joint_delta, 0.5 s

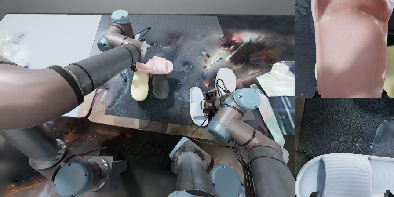R joints 51 -114 151 -139 -80 52, 342 -325 101, 27 0 -96, 96 1 27, 87. L joints 64 -67 93 -118 -96 -116, 611 93 144, 0 -11 -99, -100 0 0, 77. Camera 78 3 764, 44 1 -90, 2 -100 0

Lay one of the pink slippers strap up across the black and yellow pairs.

R511592525384501517499 L512511525451476504460
